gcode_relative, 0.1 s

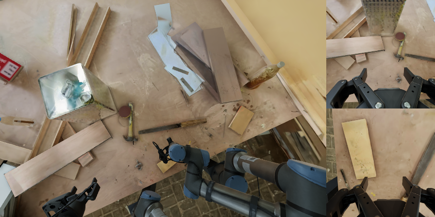R 333 -64 104, 0 0 -100, 99 11 0, 81. L 380 364 415, 48 -2 -88, -2 -100 1, 88. Camera 439 -38 1083, 17 -7 -98, -40 -92 0

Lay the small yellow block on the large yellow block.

T1 G91 G1 X-18.5 Y10.7 Z-0.3 A-0.1 B0.0 C1.9 S87.0
